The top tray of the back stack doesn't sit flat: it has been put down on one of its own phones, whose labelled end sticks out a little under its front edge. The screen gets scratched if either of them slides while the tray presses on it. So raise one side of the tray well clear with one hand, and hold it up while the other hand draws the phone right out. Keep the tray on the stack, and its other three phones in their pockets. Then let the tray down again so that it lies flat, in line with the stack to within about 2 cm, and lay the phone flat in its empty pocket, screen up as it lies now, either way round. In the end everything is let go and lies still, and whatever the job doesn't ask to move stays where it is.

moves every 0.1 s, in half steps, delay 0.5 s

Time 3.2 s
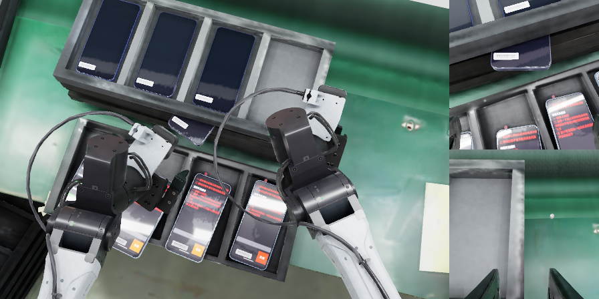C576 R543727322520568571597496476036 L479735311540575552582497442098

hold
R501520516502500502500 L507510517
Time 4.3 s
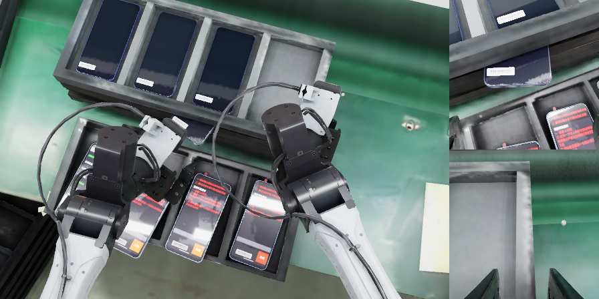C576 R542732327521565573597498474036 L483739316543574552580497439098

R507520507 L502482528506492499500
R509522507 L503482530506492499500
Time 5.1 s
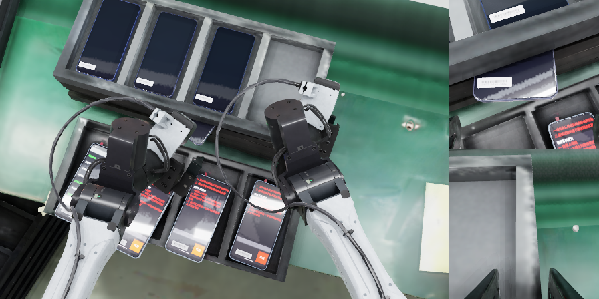C576 R543739331522564574596498473036 L485745320543575550579495439098

R506504501 L498472520508492499500
R504502502 L498474518506492499500
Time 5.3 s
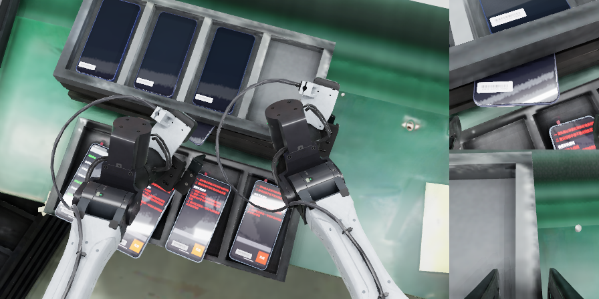C576 R543741332522564574596498473036 L486745320543575551580496440098

L497478514504494500500
L497486508
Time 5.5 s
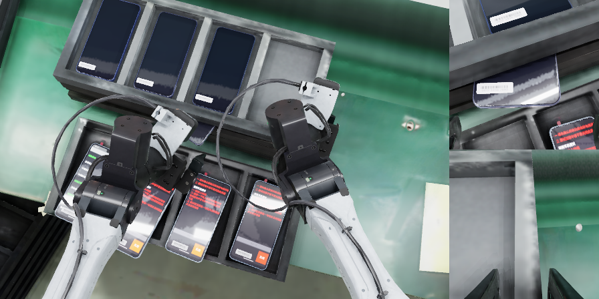C576 R543741332522564574596498474036 L486745321543575551580496440098

L498498502
hold
hold
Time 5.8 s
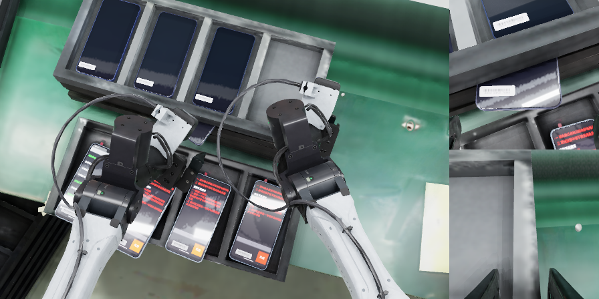C576 R544741332522564573596498474036 L486744322542574552580496441098

hold
hold
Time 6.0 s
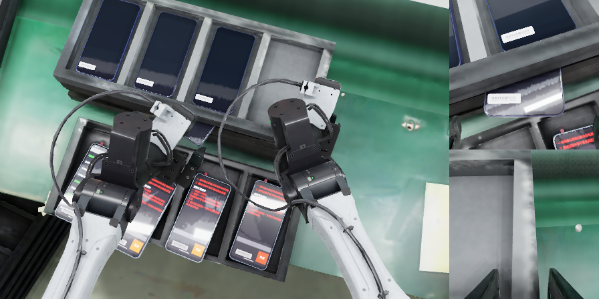C576 R544741332521565573597498474036 L486742323541573554581497442098

hold
hold
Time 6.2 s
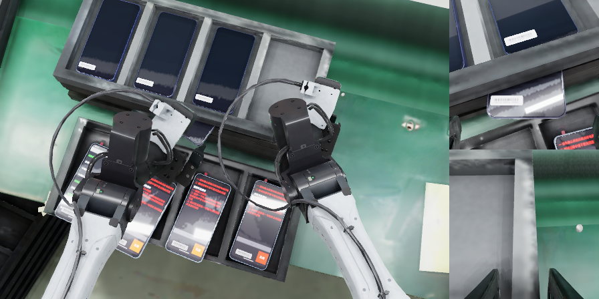C576 R544742332520565573597498475036 L486741324541573555582497442098

R502498500500500500463
R502498502500500500463
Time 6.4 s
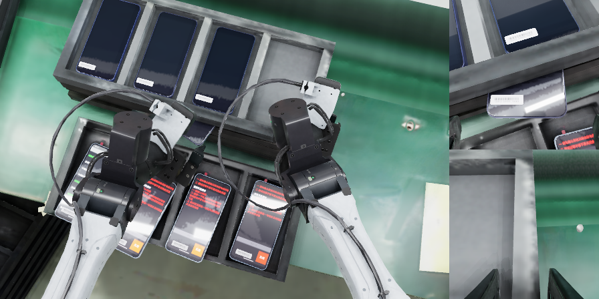C576 R544742332520565573597498475036 L486742323541573555582497443098

R500498502500500500482
R498498502500500502482
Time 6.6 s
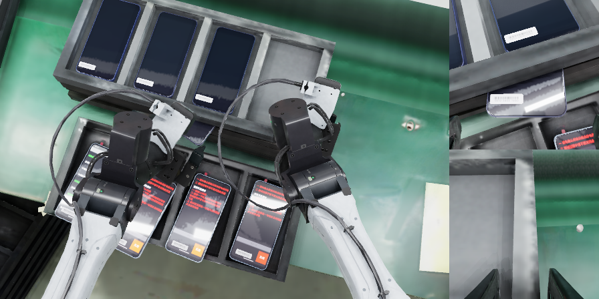C576 R544742332520565573597498475036 L486742323541573554582497443098

R498498502500500500482
R496492502
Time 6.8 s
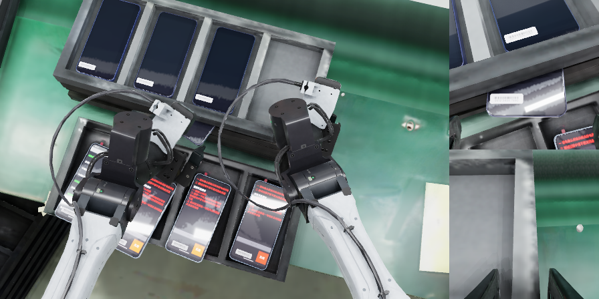C576 R544742332521565573597498475027 L486742323541573554582497443098

R496486502500500498490
R496472502498500494490
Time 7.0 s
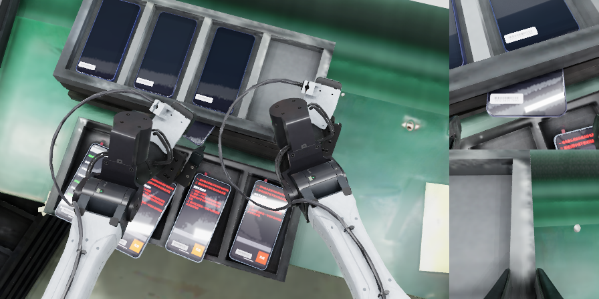C576 R544742332521565573597497474018 L486742323541573554582497443098

R494458502497500492490
R493440507499500486490
R495422510502498482490
R498404520506496475490
R498394526510494473490
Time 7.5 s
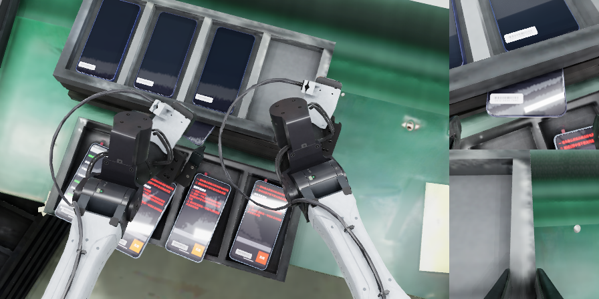C576 R544741332521566572597497474018 L486742323541573554582497443098

R501396536512490473490
R503402540512490475490
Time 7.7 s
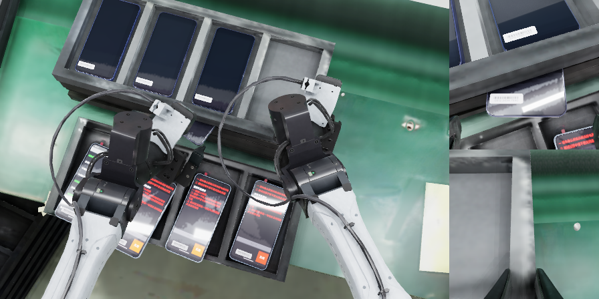C576 R544741331521569570596497474018 L486742323541573554582497443098

R505414540510488479490 L507504513
R507422540510488481490 L516508527
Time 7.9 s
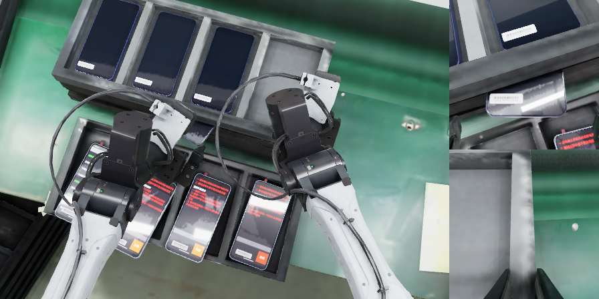C576 R544738331522571567596494474019 L486742323541573554582497443098

R505434530513490485490 L514510525
R504440522513492485490 L512514521
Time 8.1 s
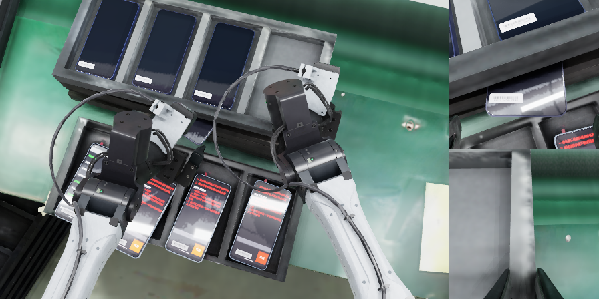C576 R544733333524571566596490475018 L486742323541573554582497443098

R506440518513494485490 L510510521
R506440518513494487490 L510510523
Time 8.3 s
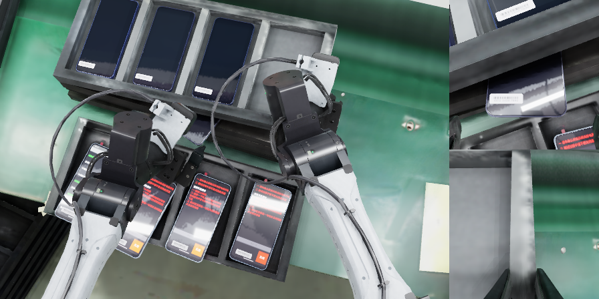C576 R544730335525570567596487477018 L486742324541573554582497443098

R505440516513494487490 L509510517
R505442512513494487490 L505510514
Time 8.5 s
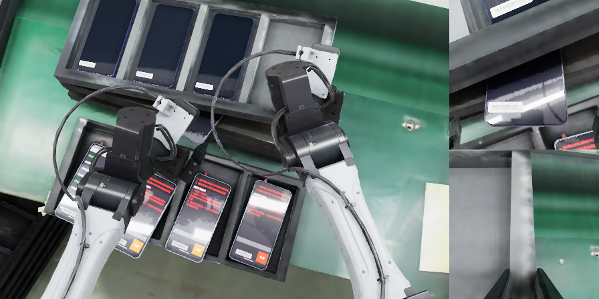C576 R544728338525570567597485479018 L487743325541574553581497442098

R503442512513494487490 L505508514
R503442510513494487490 L505512512
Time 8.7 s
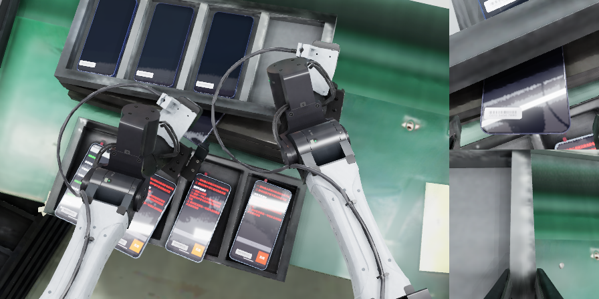C576 R545728338525570567597485480018 L488745327541574553581497442098

R503442510513494487490 L505516510
R505446508513496487490 L503518508
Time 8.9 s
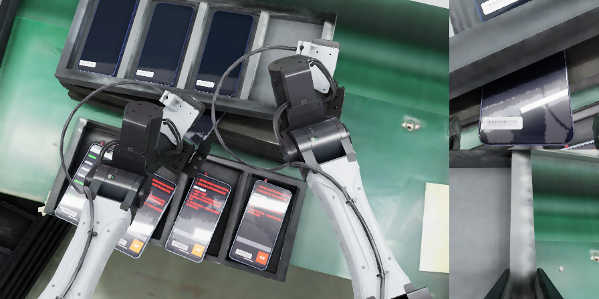C576 R545727339524570567597485480018 L489746328541574553581497442098

R504454504511498489490 L500516504
R504460502511498491490 L498514500
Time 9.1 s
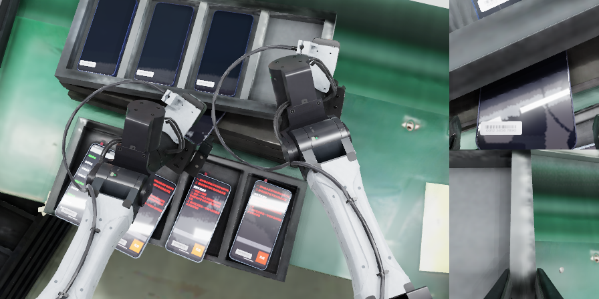C576 R545727339524570567597485481018 L489747329541574553581497442098

R506468499509500493490 L498510498
R508476497507500493490 L498510498
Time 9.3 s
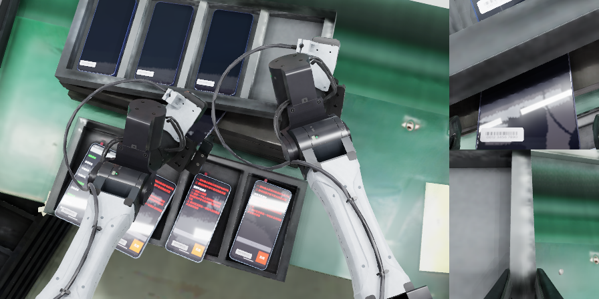C576 R545727340524570567597484481018 L490747330541574554581497442098

R508478495506502496490 L498510498
R507482493 L498510498
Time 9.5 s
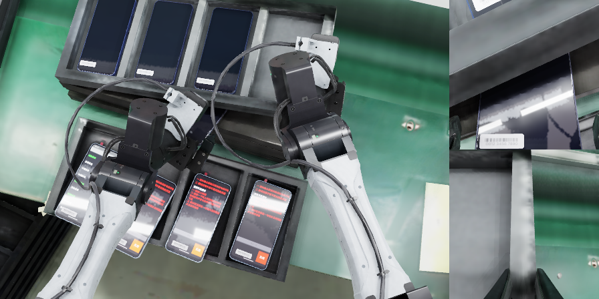C576 R545725340524569568597483482018 L490748330541573554581497442098

R507484493 L498512496
R507486493 L498514494
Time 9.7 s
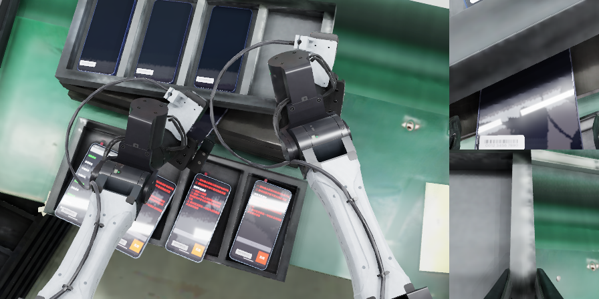C576 R544724341525568569597482483018 L490748331541573554581497442098

R507488493 L498514494
R508490495 L498510496
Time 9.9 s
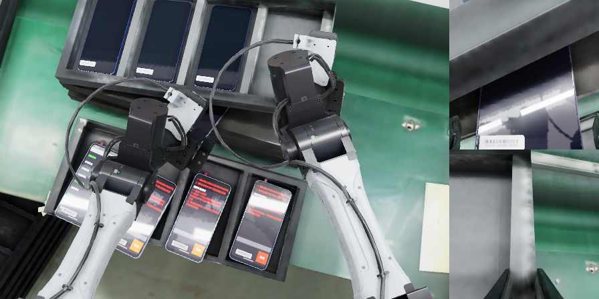C576 R544723341525567570597481483018 L490748331541573554581497442098

R508492495 L500506498
R506494496 L500504498
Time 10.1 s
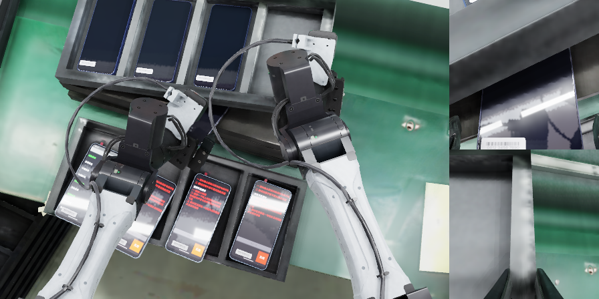C576 R544722342525566571597481483018 L490747331541573555581498442098

R504496498 L500504498
R504498498
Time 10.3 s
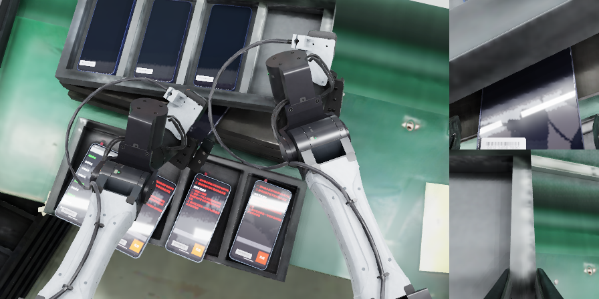C576 R544722341526566571597480483018 L490748331541573555582497442098

hold
hold
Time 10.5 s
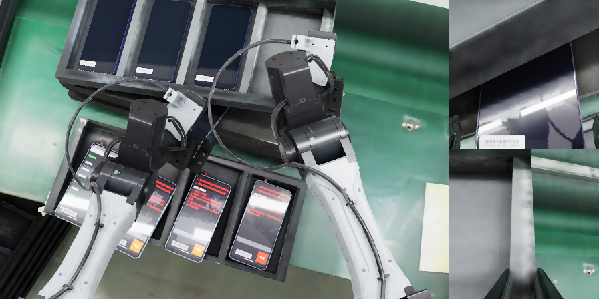C576 R544722341526565571597480483018 L490749331541573554582497442098

hold
hold
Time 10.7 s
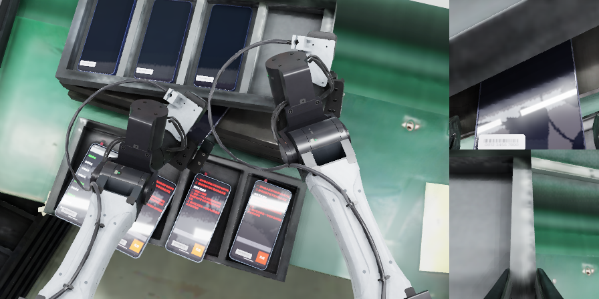C576 R544721341526565571596480483018 L490749330541573554582497442098

hold
hold
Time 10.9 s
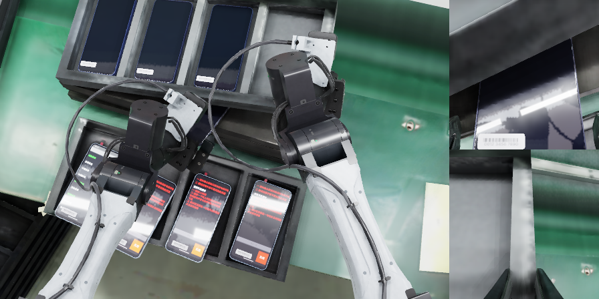C576 R544721341526565571596480483018 L490749330541574554582497442098

hold
R500504502
R500504502
R500504502 L500500500500502500460
R500504502 L500500500500502500460
R500504502 L500500500500502500460
R500504502 L498500502500500500460
R500504502 L498500502500500500460
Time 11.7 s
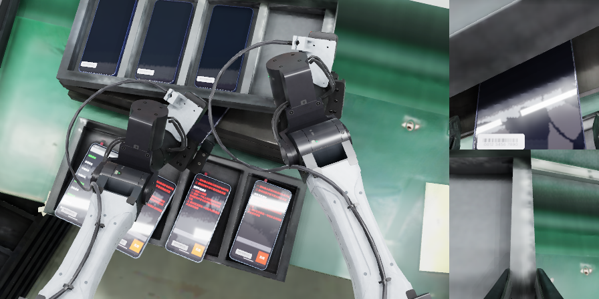C576 R545720341526565571596479483018 L490749330541574554582497442098

R500504502 L498500500500500500460
R500504502 L489496485
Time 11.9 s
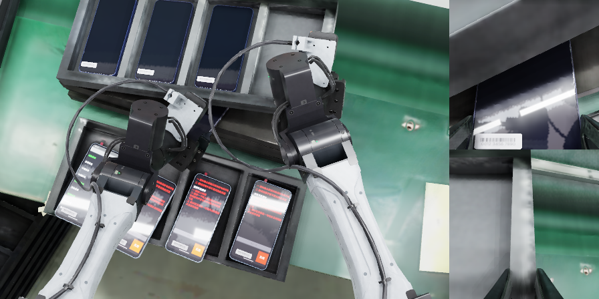C576 R545720340527565571596479483018 L490749330541573554581497442077

R500504502 L481494469
R500504502 L471490444
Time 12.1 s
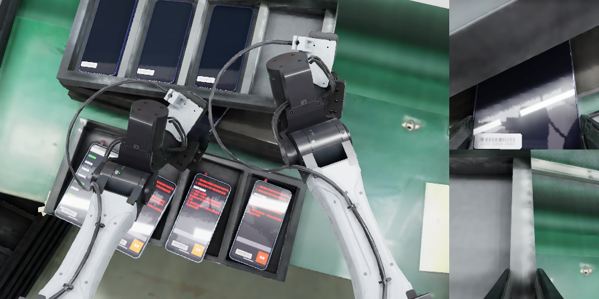C576 R545720340527565571596479483018 L490749330541573554581497442077

R498504502 L461488421500498500490
R498504500 L460486425
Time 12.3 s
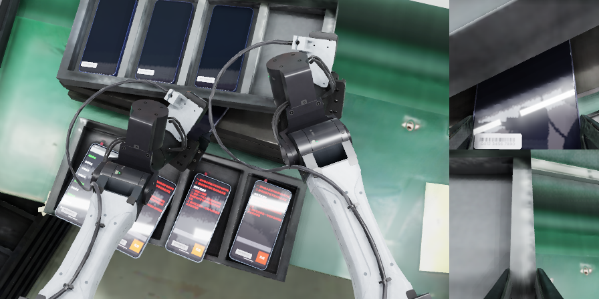C576 R545720341527565571596479483018 L490749330541573554581497442077

R498504500 L460484425502496500490
R498504500 L457482423504494500490
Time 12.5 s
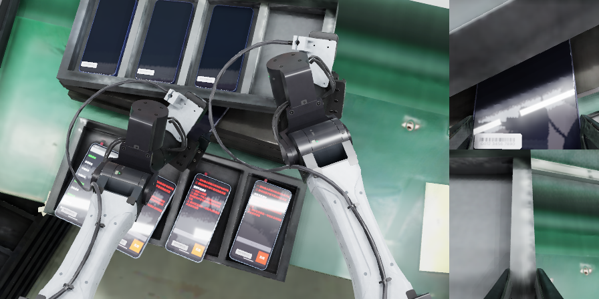C576 R545720341527565571596479483018 L490749330541573554581497442077

R498504500 L457480423504494498490
R498504500 L455478423506492498490
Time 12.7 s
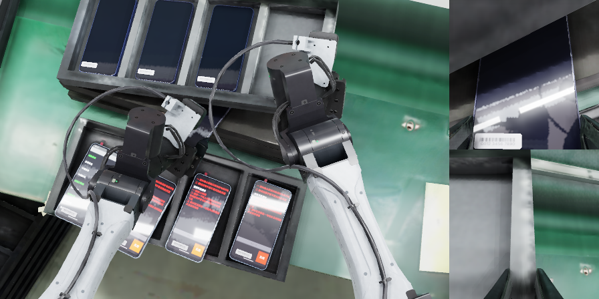C576 R545720341527565571596479483018 L489749326541573555582497442077

R498504500 L456476431506492498490
R498504500 L461474439508492497490
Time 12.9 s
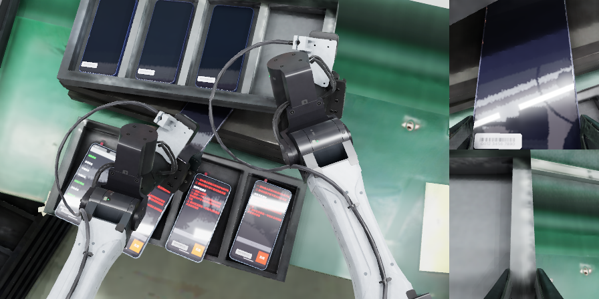C576 R545720341527565571596479483018 L486749320541573554582497443077

R498504500 L470472454508494497490
L475472464508494497490
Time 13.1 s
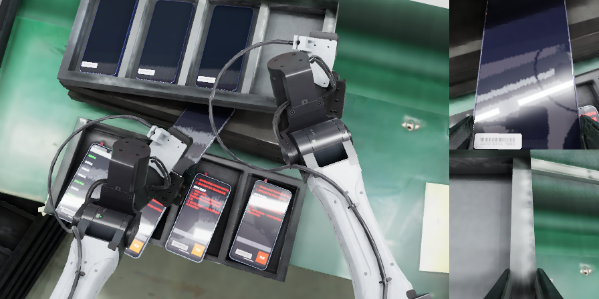C576 R545720341527565571596479483018 L483749313540573555582497444077

L478470472510494497490
L480468478510494495490
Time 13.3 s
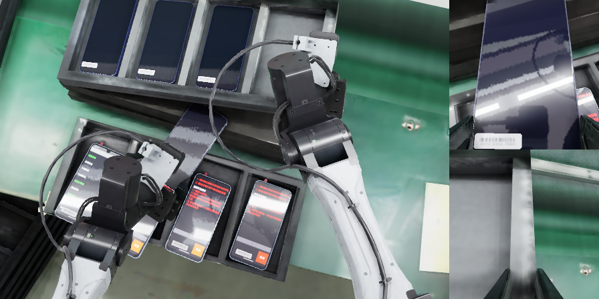C576 R545720341527565571596479483018 L480749307539574555583497445077

L485466483512496495490
L487468485510496495490
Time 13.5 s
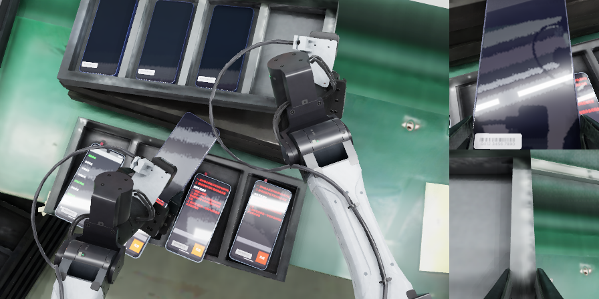C576 R545720341527565571596479483018 L477749301538574555584497446077

R498504500 L489470485510498495490
L489470485510498495490
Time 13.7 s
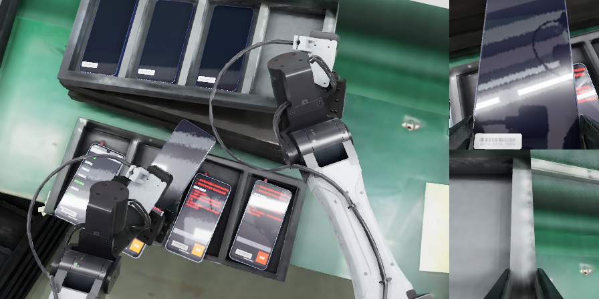C576 R545720341527565571596479483018 L475750298538574555585497447077

L491470485510498495490
L493472487510498495490
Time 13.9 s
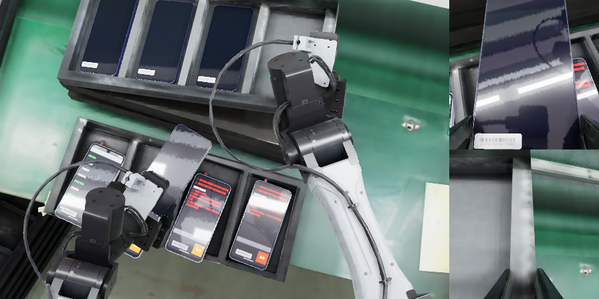C576 R545720341527565571596479483018 L474749296537574556585497448077

L495472492510498495490
L498472498508498495490
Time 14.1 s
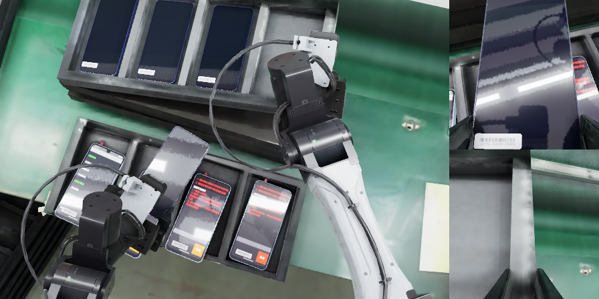C576 R545720341527565571596479483018 L473749295537574556585497448077

L498474500508498495490
L498474500508498495490
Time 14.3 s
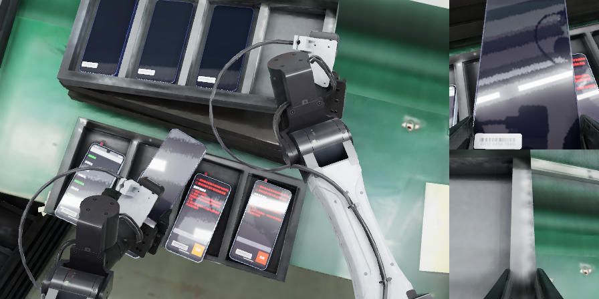C576 R545720341527565571596479483018 L472749294536574557586497449077

L498472500510498495490
L498474502508500495490
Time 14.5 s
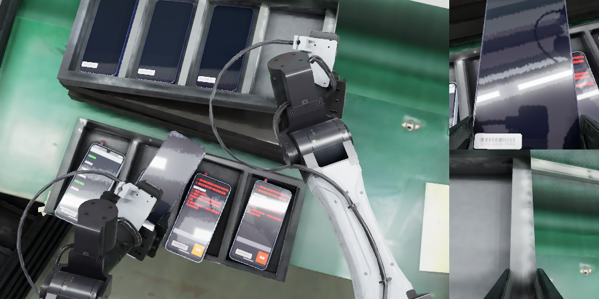C576 R545720341527565571596479483018 L472748293536574557586497449077

L500482502
L502490502
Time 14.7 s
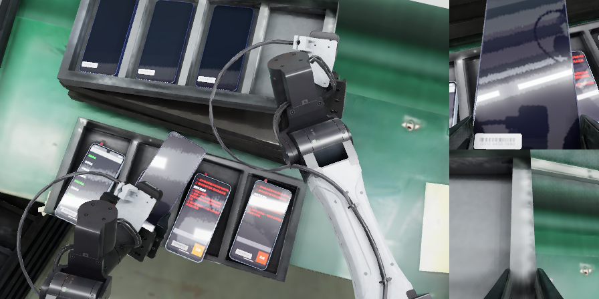C576 R545720341527565571596480483018 L472749292536574557586497449077

L506492501
L504492502
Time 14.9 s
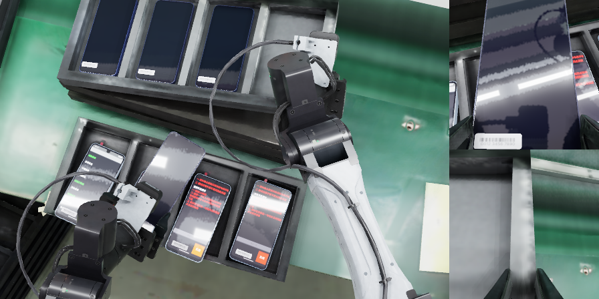C576 R545721341527565571596480483018 L472748292536573558586497449077

L502492502
L502492502
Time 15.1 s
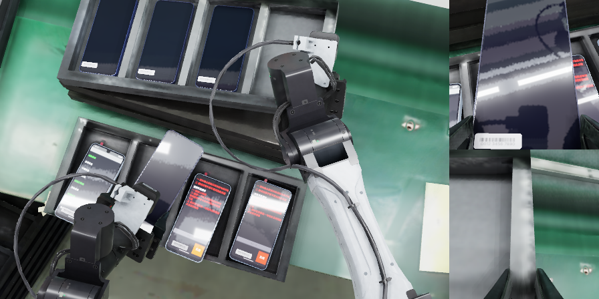C576 R545721341526565571596480483018 L471746292536572560587498450077

L502492502
L500492502
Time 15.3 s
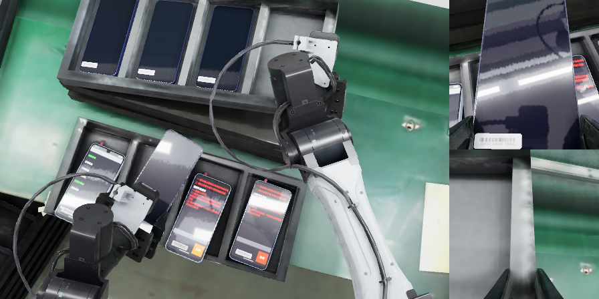C576 R545721341526565571596480483018 L471746292537572560587498450077

L500492502
L500492502
